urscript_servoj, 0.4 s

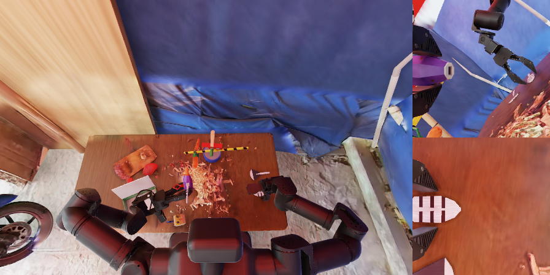R joints -29 -74 60 -128 13 45 67, 328 -303 10, 0 0 -100, 99 14 0, 56. L joints 65 123 -6 -129 -74 60 39, 315 105 205, 37 -93 7, 73 25 -63, 44. Camera 64 8 1268, 45 1 -90, -1 -100 -1
servoj([-0.5041, -1.2881, 1.0446, -2.2371, 0.2274, 0.7917, 1.1717]) # right
rq_move(123) # right
servoj([1.1427, 2.1495, -0.1055, -2.2534, -1.2951, 1.0491, 0.6727]) # left
rq_move(151) # left

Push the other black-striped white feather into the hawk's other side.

servoj([-0.5031, -1.2854, 1.0453, -2.2302, 0.2299, 0.7870, 1.1704]) # right
rq_move(121) # right
rq_move(255) # left
